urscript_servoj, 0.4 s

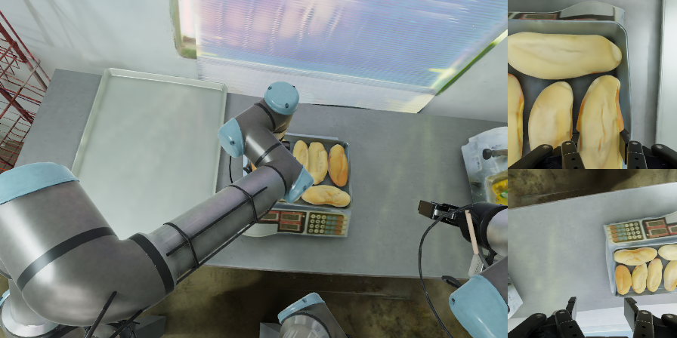R joints 37 -126 112 -95 -71 -42, 359 -419 419, 45 -7 -89, 13 99 -1, 61. L joints 45 -61 82 -112 -90 -47, 568 -80 141, 1 0 -100, -4 100 0, 48. Camera 165 26 972, 40 -9 -91, 6 -99 13
servoj([0.6442, -2.2059, 1.9468, -1.6635, -1.2443, -0.7405]) # right
rq_move(78) # right
servoj([0.7820, -1.0603, 1.4332, -1.9465, -1.5685, -0.8271]) # left
rq_move(116) # left

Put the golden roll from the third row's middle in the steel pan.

servoj([0.7818, -1.0545, 1.4407, -1.9595, -1.5682, -0.8274]) # left
rq_move(118) # left
